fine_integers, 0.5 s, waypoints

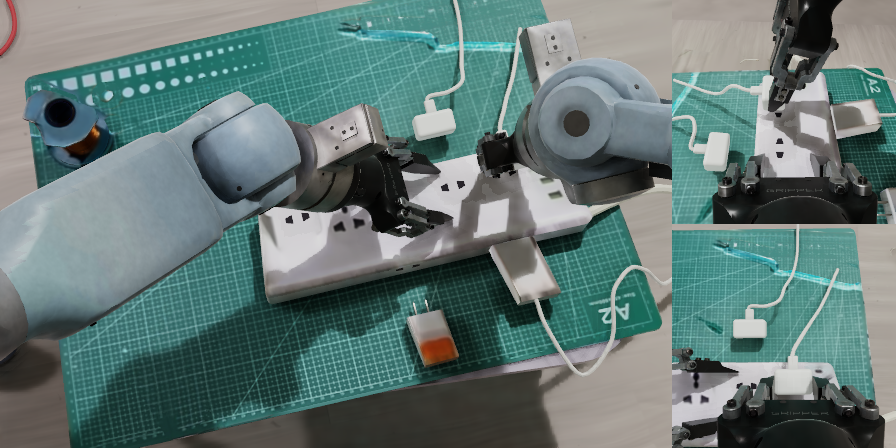R 476 -183 72, 27 1 -96, 3 -100 0, 39. L 458 -110 48, 2 -64 -76, -100 -3 0, 51. Camera 137 65 1088, 29 -6 -96, -20 -98 0
47631,-18297,7243,-31083,-508,-4299,3933,45780,-11044,4793,18424,-17940,6736,5052

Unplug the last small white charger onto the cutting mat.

51875,-18957,8923,-30764,-446,-6265,1834,45771,-11049,5005,18681,-17988,6554,5014
